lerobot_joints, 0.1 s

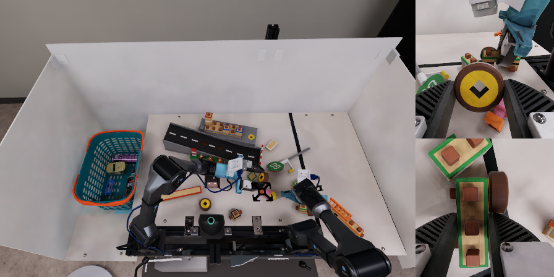R joints 13 53 -21 -25 58 38, 140 -341 45, 21 -31 -93, -22 -94 27, 31. L joints -42 120 -57 66 -63 -30, 214 -167 96, -12 -98 -18, -99 13 -1, 51. Camera -196 35 1006, 56 2 -83, 0 -100 -2
{"right_j1.pos": 12.7, "right_j2.pos": 52.6, "right_j3.pos": -20.9, "right_j4.pos": -25.1, "right_j5.pos": 57.6, "right_j6.pos": 38.1, "right_grip.pos": 33, "left_j1.pos": -42.4, "left_j2.pos": 119.6, "left_j3.pos": -57.3, "left_j4.pos": 65.7, "left_j5.pos": -62.9, "left_j6.pos": -29.7, "left_grip.pos": 55}

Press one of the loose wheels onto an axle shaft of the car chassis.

{"right_j1.pos": 12.6, "right_j2.pos": 52.6, "right_j3.pos": -20.9, "right_j4.pos": -25.1, "right_j5.pos": 57.6, "right_j6.pos": 37.9, "right_grip.pos": 0, "left_j1.pos": -42.4, "left_j2.pos": 119.6, "left_j3.pos": -57.3, "left_j4.pos": 65.7, "left_j5.pos": -62.9, "left_j6.pos": -29.7, "left_grip.pos": 12}
